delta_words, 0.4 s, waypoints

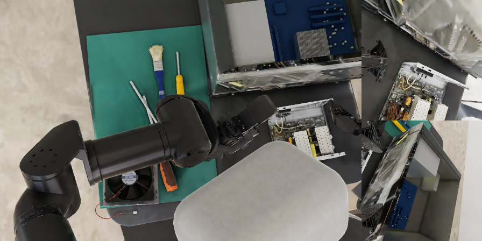R 342 905 229, -45 60 66, 83 2 55, 92. L 181 1122 189, 46 83 30, 55 -1 -84, 7. Camera 1157, 0 99 17, 100 0 0

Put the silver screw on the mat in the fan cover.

L left 2 up 9 away 2 tipaway 1 close 7
